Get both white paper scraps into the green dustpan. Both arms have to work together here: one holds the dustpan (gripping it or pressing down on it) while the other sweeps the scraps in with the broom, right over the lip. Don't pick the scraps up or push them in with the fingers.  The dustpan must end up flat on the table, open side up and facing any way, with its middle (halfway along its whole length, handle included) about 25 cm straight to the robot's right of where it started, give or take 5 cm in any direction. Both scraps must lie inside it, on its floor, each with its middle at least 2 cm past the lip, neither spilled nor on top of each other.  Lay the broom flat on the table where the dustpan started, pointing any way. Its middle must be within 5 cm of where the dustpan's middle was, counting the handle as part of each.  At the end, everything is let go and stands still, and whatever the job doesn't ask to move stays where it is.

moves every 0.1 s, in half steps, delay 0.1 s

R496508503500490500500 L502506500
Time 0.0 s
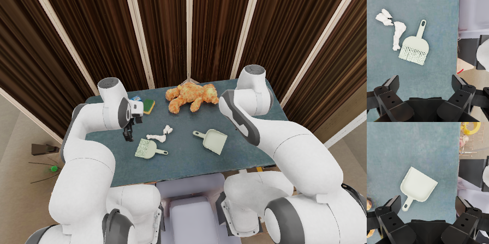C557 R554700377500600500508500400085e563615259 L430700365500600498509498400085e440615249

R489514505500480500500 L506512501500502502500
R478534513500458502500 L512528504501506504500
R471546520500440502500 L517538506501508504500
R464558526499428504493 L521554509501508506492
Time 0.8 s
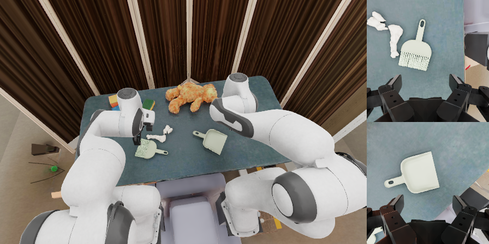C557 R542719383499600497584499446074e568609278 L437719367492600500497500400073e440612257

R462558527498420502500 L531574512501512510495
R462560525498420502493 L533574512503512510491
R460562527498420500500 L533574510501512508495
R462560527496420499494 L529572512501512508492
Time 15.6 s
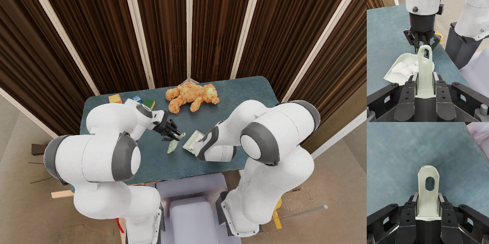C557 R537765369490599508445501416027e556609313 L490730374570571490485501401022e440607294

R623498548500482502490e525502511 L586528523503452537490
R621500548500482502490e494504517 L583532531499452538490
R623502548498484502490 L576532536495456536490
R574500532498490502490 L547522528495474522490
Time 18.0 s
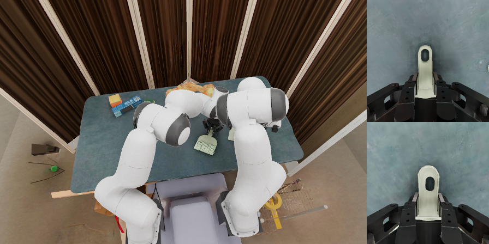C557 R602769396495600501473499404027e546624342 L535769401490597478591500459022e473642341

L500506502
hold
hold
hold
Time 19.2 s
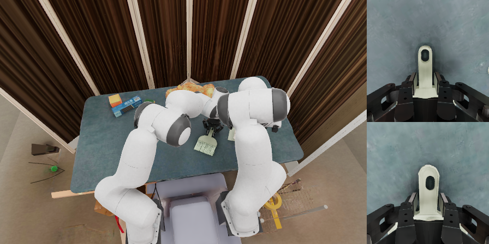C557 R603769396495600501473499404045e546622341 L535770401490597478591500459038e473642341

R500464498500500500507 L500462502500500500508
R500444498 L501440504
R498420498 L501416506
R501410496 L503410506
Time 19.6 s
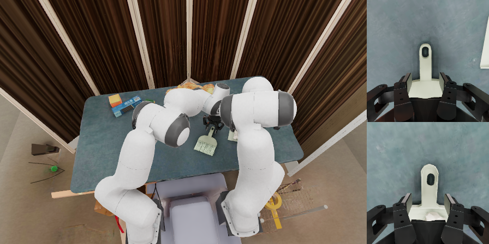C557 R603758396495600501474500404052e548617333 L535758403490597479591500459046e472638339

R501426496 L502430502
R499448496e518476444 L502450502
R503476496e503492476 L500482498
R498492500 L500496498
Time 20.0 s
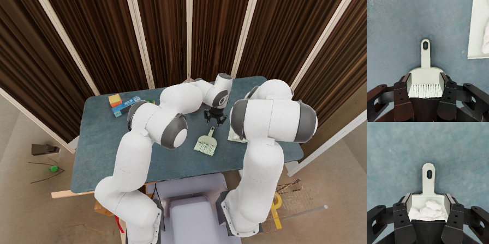C557 R603747396495600501474499404052e552612322 L536747404490597478591500459046e470634336

R500500500
hold
hold
hold
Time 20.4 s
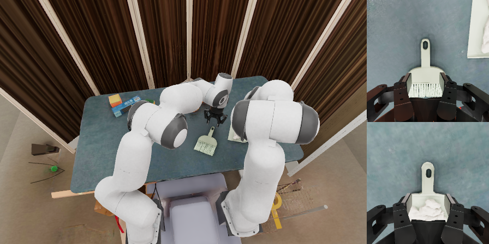C557 R603747396495600501473499404052e553611321 L536747404490597478591500459046e470634336

hold
hold
hold
hold
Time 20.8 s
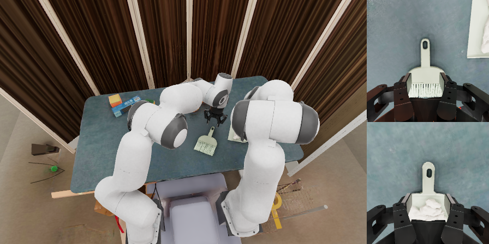C557 R603747396495600501473499404052e553611321 L536748403490597478591500459046e470634336

hold
hold
hold
hold
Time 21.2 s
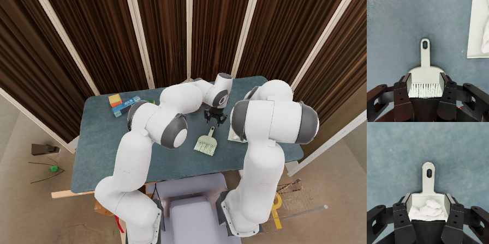C557 R603747396495600501473500404052e552611321 L536748403490597478591500459046e470634336

hold
hold
hold
hold
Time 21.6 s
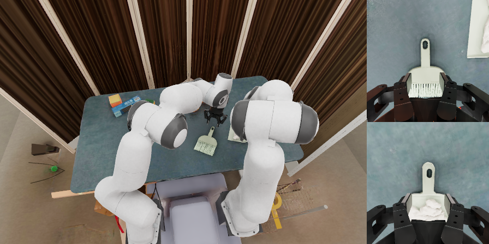C557 R603747396495600501473500404052e552611321 L536747403490597478591500459046e470634336

done
